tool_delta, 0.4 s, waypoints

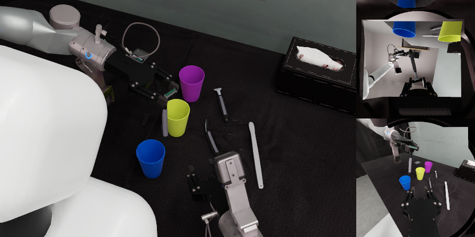R 46 799 474, -35 28 90, 94 3 35, 33. L -24 706 592, 85 20 -49, 46 16 87, 39. Camera 938, 0 80 60, 100 0 0

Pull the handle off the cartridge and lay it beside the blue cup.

R534489527500501500501 L504513498494477477461
